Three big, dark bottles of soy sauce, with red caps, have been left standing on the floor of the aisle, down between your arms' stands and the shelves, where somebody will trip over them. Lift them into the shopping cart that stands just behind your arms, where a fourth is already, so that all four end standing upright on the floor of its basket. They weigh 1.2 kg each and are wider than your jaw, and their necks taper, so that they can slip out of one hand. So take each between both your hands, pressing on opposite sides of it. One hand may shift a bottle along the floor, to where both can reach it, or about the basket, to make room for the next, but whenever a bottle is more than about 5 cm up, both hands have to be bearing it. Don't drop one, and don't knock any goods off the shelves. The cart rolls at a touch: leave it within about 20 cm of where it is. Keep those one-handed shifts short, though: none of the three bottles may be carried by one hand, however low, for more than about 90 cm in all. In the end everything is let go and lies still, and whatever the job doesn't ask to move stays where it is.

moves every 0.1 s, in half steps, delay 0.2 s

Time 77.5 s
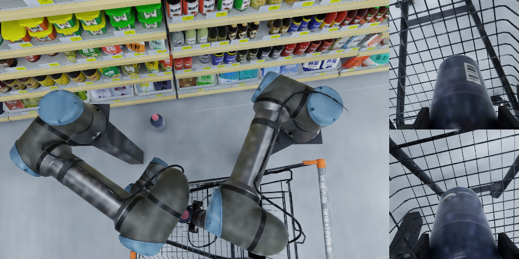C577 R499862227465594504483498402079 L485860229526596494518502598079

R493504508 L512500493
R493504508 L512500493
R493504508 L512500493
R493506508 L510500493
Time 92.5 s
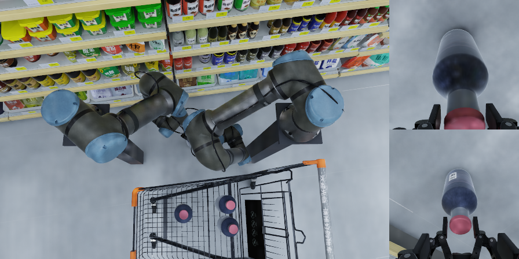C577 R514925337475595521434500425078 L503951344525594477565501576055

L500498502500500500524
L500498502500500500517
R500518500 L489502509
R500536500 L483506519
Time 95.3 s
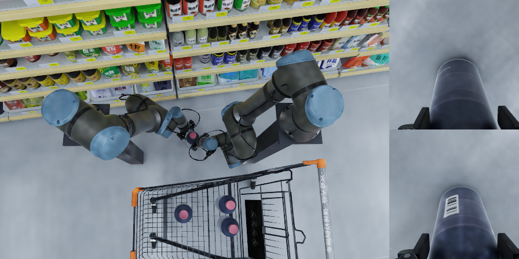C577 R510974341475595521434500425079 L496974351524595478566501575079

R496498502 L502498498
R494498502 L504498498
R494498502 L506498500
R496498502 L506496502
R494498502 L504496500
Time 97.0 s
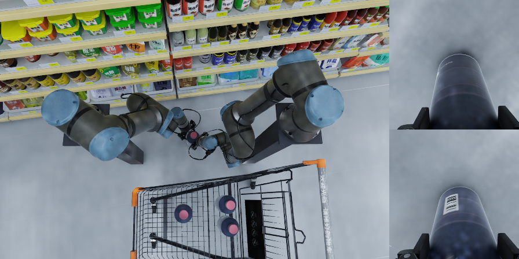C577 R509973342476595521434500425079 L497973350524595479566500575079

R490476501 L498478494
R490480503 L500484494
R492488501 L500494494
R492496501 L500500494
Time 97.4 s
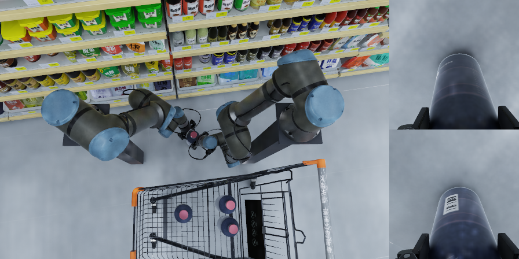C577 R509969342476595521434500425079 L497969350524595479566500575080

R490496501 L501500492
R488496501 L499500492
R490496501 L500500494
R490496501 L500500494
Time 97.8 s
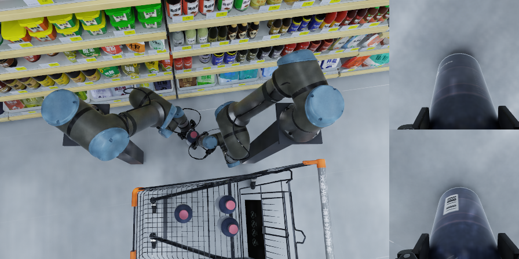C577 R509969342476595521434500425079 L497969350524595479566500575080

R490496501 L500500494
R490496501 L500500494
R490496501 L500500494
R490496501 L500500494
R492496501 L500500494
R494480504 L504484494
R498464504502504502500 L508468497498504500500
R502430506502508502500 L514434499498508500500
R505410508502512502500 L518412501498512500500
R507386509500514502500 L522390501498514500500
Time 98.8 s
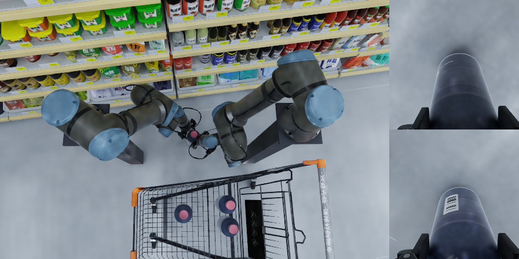C577 R510966342476595521433500425079 L498966351524595479567500575080

R509380509500516502500 L524384502498514500500
R509376509502516502500 L522378499498516498500
R507376509502516502500 L518378497498514500500
R508376507502514502500 L516378495498516500500
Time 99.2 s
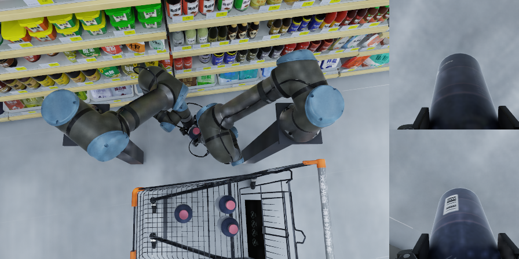C577 R513947343478595523427500431079 L502946352522595477572500569080

R510376505502514502500 L516378493498514500500
R504374502502514502500 L513378491498514500500
R506374502502514500500 L511378489498514500500
R502374500500514500500 L507378488498514500500
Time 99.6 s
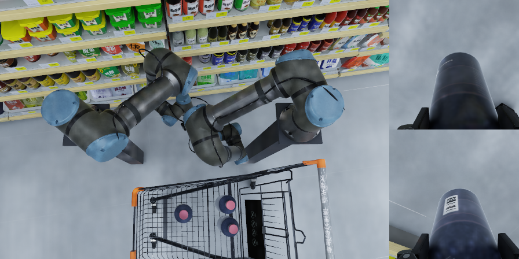C577 R515925344480595525422500438079 L505924354520595475578500562080

R498374496502514502500 L503378484498514500500
R496374494502512502500 L499378480498514500500
R495376492502512502500 L495378478498512502500
R489376491500512500500 L491378477498512502500
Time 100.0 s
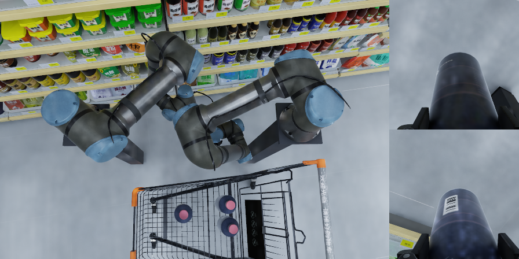C577 R516900342482595527416500445079 L507899353518595474584500555080

R487376489502512500500 L486380473496512502500
R483376485502510500500 L484380469496510500500
R481378481502508500500 L480380465496510500500
R477380476502508500500 L476382462498508500500
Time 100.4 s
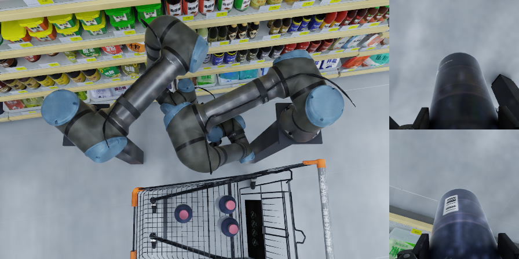C577 R514880340484595528413500451079 L506880351516595472587500550080

R480382475502508500500 L477384458498508502500
R482388471 L477390454
R482394473 L479394455
R482402471 L479402453498502500500
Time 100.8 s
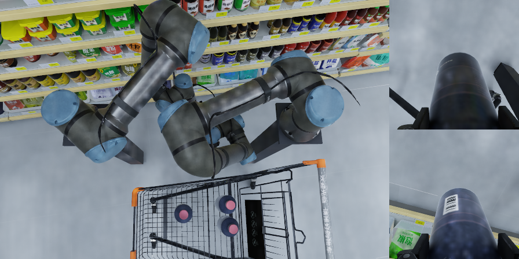C577 R510859334485595529411500454079 L503859346515595471589500546080

R486406471502502500500 L481406453
R488412469 L483414451
R490416467 L483418451
R490422467 L483422451
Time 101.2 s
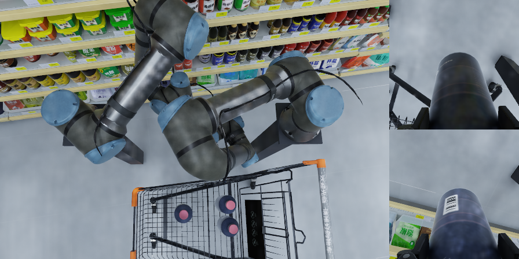C577 R507840327485595529411499455079 L499839339515595472589500545080

R490424467 L485424449
R492428469500498500500 L487430449498498502500
R494432468 L487432449
R496436468502496500500 L489436449498496502500
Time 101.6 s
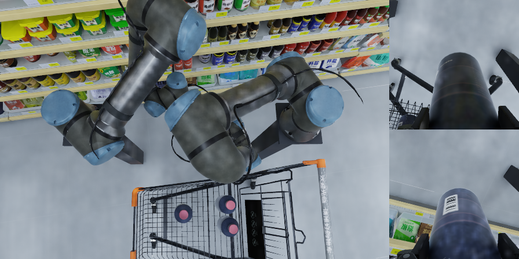C577 R505828321485595529411499455079 L497827332515595472589500545080

R496436468 L489436449
R498440468502496498500 L491440449496496500500
R496442468 L491442449496496500500
R498446468502494500500 L491446449496494500500
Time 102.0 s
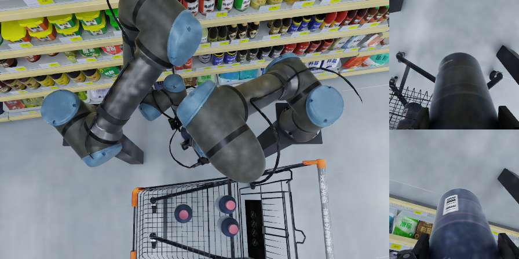C577 R503815313484595528412499453079 L496814324515595472588500547080

R500448468 L493446449
R500450468502494500500 L493448451498494500500
R500452468 L495450450
R502454468502494500500 L495454450498494500500
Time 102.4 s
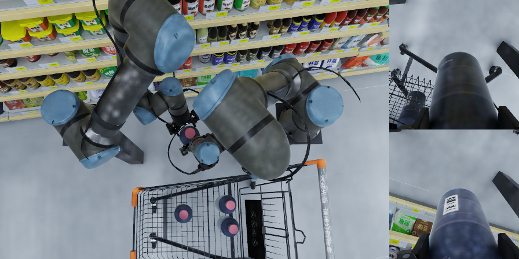C577 R503807306483595528413499450079 L495806318516595472587500550080

R502456468502494500500 L495456450498494500500
R500458468502494500500 L495458450498494500500
R500460470502494500500 L495458452498494500500
R500464470502494500500 L495462452
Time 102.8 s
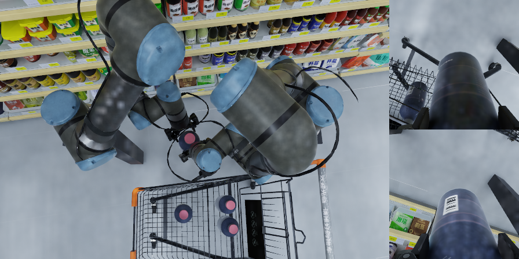C577 R503798299482595527415500447079 L495798310517595473585500553080

R500466472502494500500 L497464454498494500500
R502474474500496500500 L497474456
R502482476502496500500 L497480460498494500500
R501486478502496500500 L498486462
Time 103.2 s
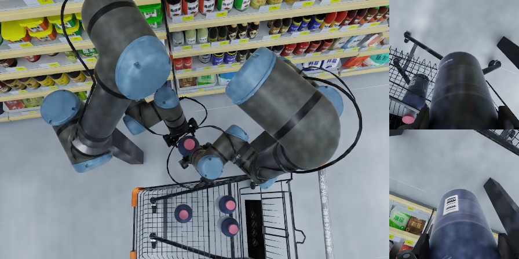C577 R503792292482595526418500443079 L494791302518595474582500557080

R501488478502494500500 L496486462498494500500
R503488478500494500500 L498486462498494500500
R501488478502494500500 L496486462498494500500
R501488478502496500500 L498486462
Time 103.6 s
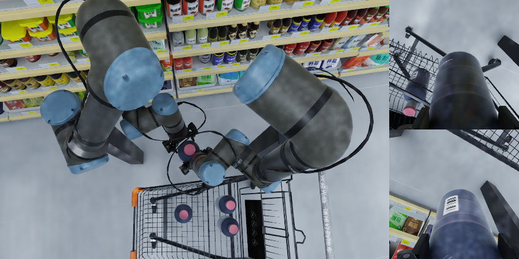C577 R503789287480595525420499441079 L494789297519595474580500560080

R501488478502496500500 L498486464498496500500
R501488478502494500500 L498486464498494500500
R501488478502494500500 L498486464498494498500
R501488478502494500500 L498486462498494498500
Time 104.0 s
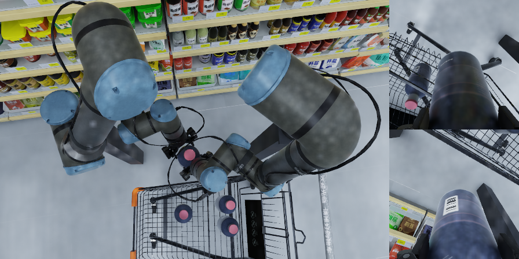C577 R503788282480595525421499438079 L494787292519595475579501562080

R501488478502494500500 L498486464
R499486478 L498484462498496500500
R499486480502496500500 L498486464498496500500
R499488478502494500500 L500486464498494500500
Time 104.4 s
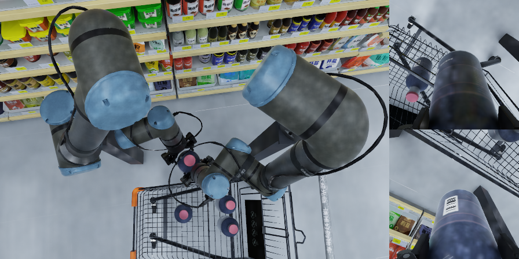C577 R503786277479595524424499435079 L494785286521595475576500565080

R501488480502494500500 L500486464500494500500
R501488478502494500500 L500486464
R501486478 L500484464500496500500
R501488478502496500500 L500486464498496498500
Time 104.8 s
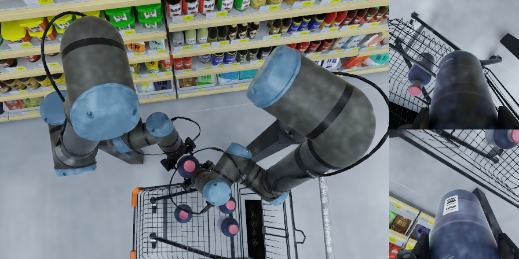C577 R503783271478595524426500433079 L493783281521595476574501568080

R499488478502494500500 L500484464498494498500
R501488480502494500500 L500486464498494498500
R499488480500494500500 L500484464
R501488480500494500500 L502484464498496500500
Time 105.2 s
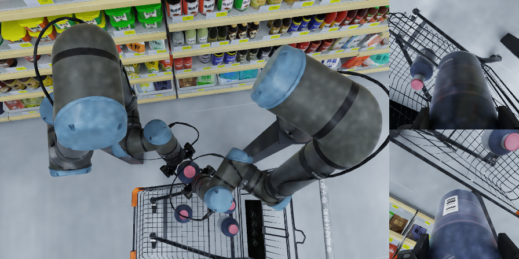C577 R504781266477595523428500430079 L493781275522595477571500570080

R499488478 L500484464498496500500
R501488478502494500500 L502484462498494498500
R499488478 L502484464
R499488480502494500500 L502484464498496498500
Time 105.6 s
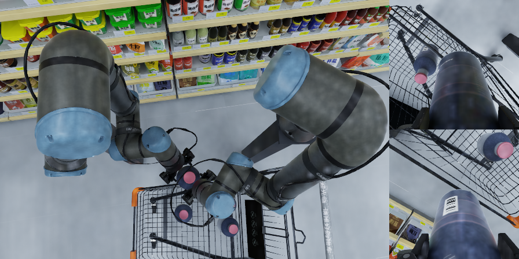C577 R504779261476595521431499428079 L493778270522595478569501573080

R499488480502494500500 L502484464498496500500
R501492490 L504488474
R501496488 L504492472498496500500
R499498486502496502500 L504494470
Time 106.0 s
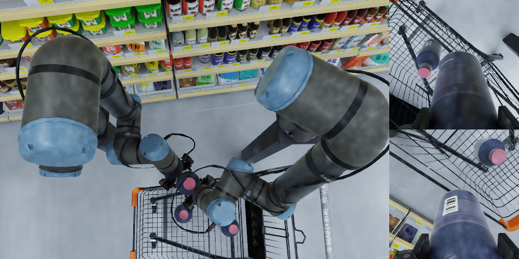C577 R504777256475595520434499425079 L493776264523595478566501575080

R500498476502494502500 L503494460498494498500
R499500478502494502500 L502496462500494498500
R499500478502494500500 L503496460500494498500
R499500480502494500500 L504496462500496500500
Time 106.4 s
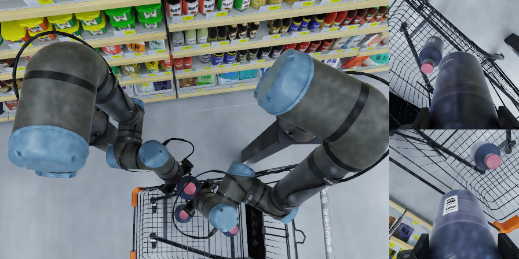C577 R504777252474595520436499423079 L493776260524595479564501577080

R499500482502494500500 L504496464498496500500
R499504480502494502500 L502498464498496500500
R499508480504494502500 L502502464498494498500
R499510478502494502500 L502504462498494498500
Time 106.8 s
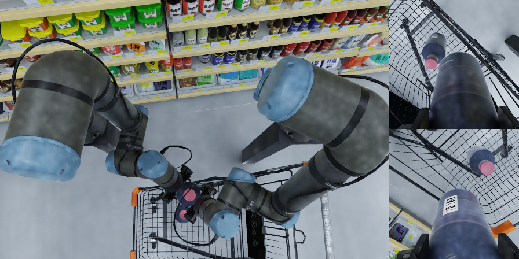C577 R504777246474595519439499421079 L493776254524595481561501580080

R501512478502494500500 L504506462498494498500
R499510480 L504506462498494500500
R499512478502494500500 L504506462
R499510480502494500500 L504504462498494500500
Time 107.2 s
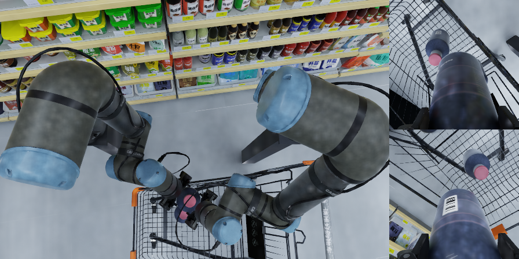C577 R504778241472594518443498418079 L493777248525595482557501582080

R499512480502492500500 L506506462
R499514480502494500500 L506508462498494498500
R499516482502494502500 L506510464498494498500
R499516482502494502500 L506508462498494498500
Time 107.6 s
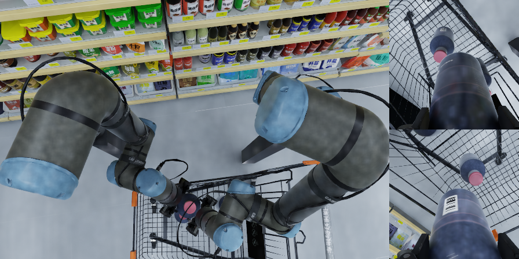C577 R505780236472594517446498416079 L493779243525595483554501584080

R499514482502494502500 L506508462498494498500
R497514480 L506508462498494498500
R497514482502494500500 L506508462498494498500
R497518484 L506510464498494500500
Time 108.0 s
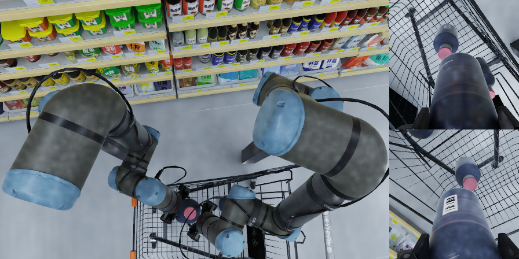C577 R505783231470594515450498413079 L493782237526595484550501587080

R499520484502494500500 L506512464
R499520484502494502500 L506512464498496498500
R499520484502494502500 L506512464498494498500
R497520484502494502500 L506512464498494498500
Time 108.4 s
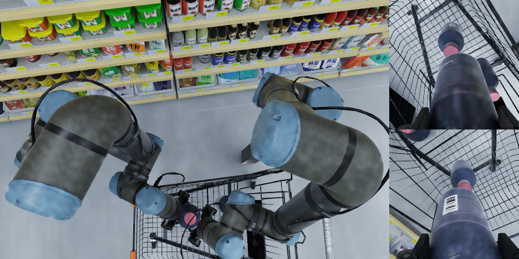C577 R505785227470594514453498412079 L493785232525596485547502588080

R497520484502494500500 L506512464498494498500
R497520486502494500500 L506512464498496498500
R497520486502494502500 L508512466496494498500
R497522486502496502500 L508514466496494498500
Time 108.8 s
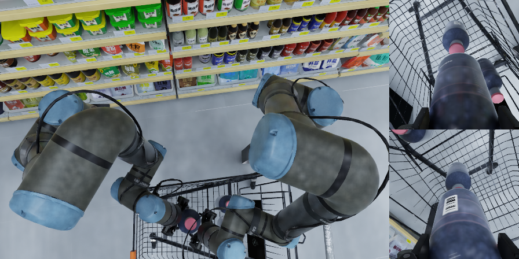C577 R506789222469594513457498410079 L493788227526596486543501590080

R497524488502494502500 L508516466498494498500
R497524486 L508516466498496498500
R497524488502494500500 L508516466498496498500
R495522486502494500500 L506514466496494498500
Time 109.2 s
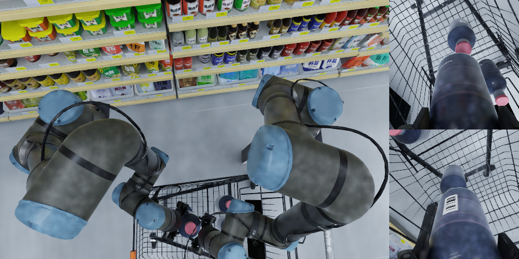C577 R506793218468594511460497408079 L493792222526596488539501592080

R495522488502494502500 L506514466498494498500
R495524488502494502500 L506516468498494498500
R495526490 L508518470
R495528490502494500500 L506520470496494498500
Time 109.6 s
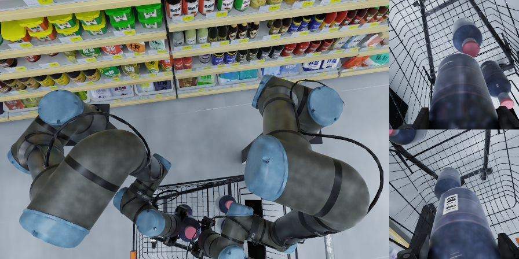C577 R506797214467594510464497407079 L493796218526596488536501593080

R495526490 L508518470496494498500
R495526490502494502500 L508518468496494498500
R495526490502496502500 L508518470498496498500
R495526492502494502500 L508518470498494498500
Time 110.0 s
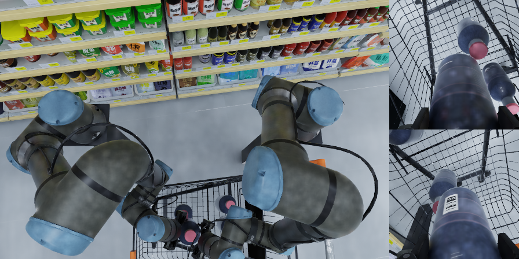C577 R506802210467594509467498406079 L492801214526596489532502595080

R492528493502494502500 L506518472498494498500
R492528493502494502500 L506520474498494498500
R492530495 L506522474
R492530493502496502500 L508522474498496498500
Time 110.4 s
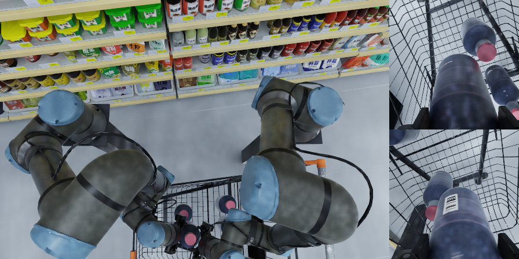C577 R506806208466594508471497404079 L492805211527596490529502596080

R492530493502496502500 L506522474496494498500
R490528495502494502500 L506520474496494498500
R492528495502494502500 L508520474496494498500
R490530497 L508520476
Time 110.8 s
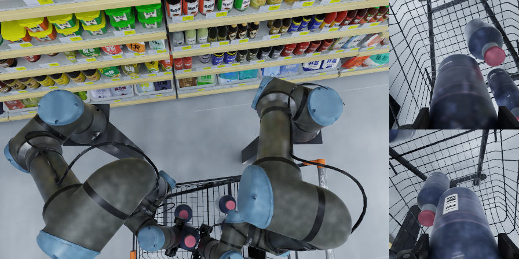C577 R505811205465594507474498404079 L492810208526596491526502597080

R490532497502496502500 L505522478498496498500
R488532499502496502500 L505522478498496496500
R490530499502494500500 L507522478498494496500
R490530499 L507524478498494498500
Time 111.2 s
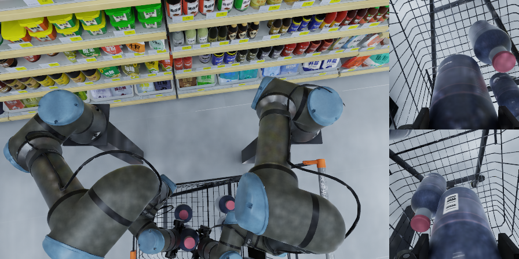C577 R505816203465593506477498403079 L491816205526596492523502597080

R490530499500496500500 L507522478496494498500
R488532499500496502500 L505524480496496498500
R488532501 L505522482496496496500
R488532501502496502500 L507524482498496498500
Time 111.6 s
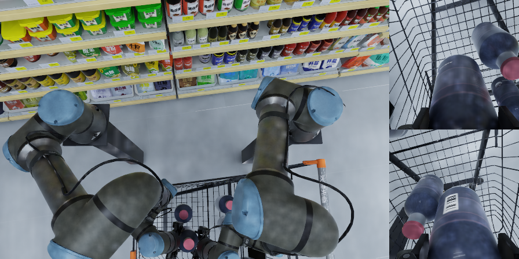C577 R504822202465594504481497402079 L490821203527596493519502598080

R488532503 L507524482498494498500
R488532503502496502500 L507524482
R486530503 L507524482498496496500
R486532503502496502500 L507524482498496496500
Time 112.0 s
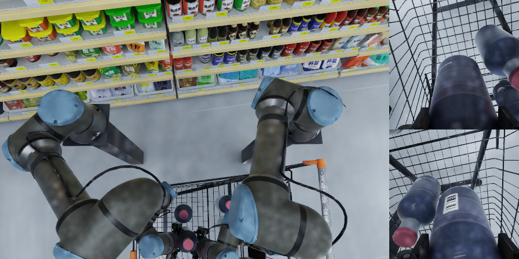C577 R503828200465594503484497401079 L490827202526596494516502599080

R486532503 L507524482496494496500
R486532503502496502500 L507522484496496498500
R488530505 L509522485496496498500
R488532505500496502500 L509522485
